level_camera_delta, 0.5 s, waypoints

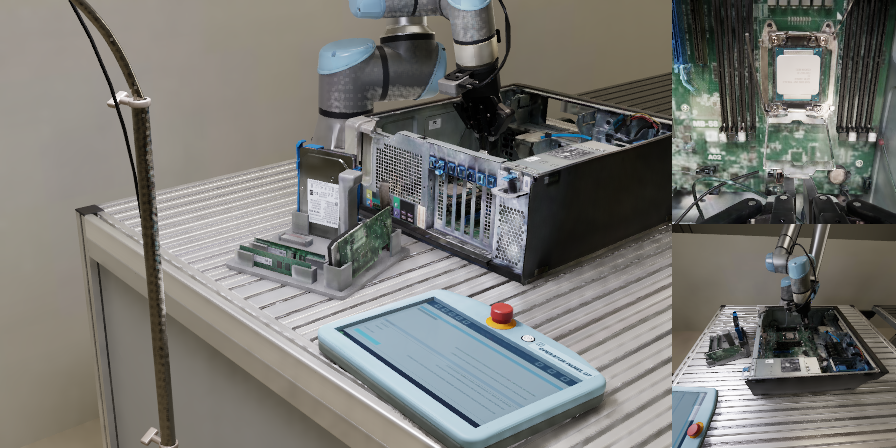R 283 468 1594, 20 97 16, -64 0 77, 10. Camera 567, 0 37 93, 100 0 0

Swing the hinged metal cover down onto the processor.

R478498483500500500499
